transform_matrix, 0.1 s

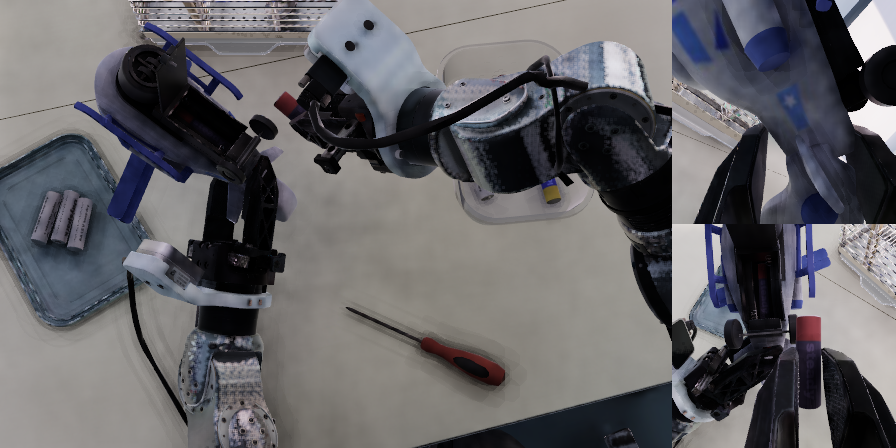R 350 10 182, 53 59 -61, 68 -72 -12, 13. L 351 65 115, 89 -31 34, -46 -58 67, 40. Camera 87 50 700, 33 -7 -94, -22 -98 0
right matrix: 0.514 0.678 0.526 0.350 0.347 -0.725 0.595 0.010 0.784 -0.123 -0.608 0.182; gripper: 0.013
left matrix: 0.013 -0.462 0.887 0.351 0.751 -0.581 -0.314 0.065 0.660 0.670 0.339 0.115; gripper: 0.040

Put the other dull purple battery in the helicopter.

right matrix: 0.468 0.707 0.530 0.356 0.342 -0.698 0.630 0.038 0.815 -0.114 -0.568 0.202; gripper: 0.000
left matrix: 0.013 -0.464 0.886 0.351 0.751 -0.580 -0.315 0.065 0.660 0.669 0.340 0.115; gripper: 0.000
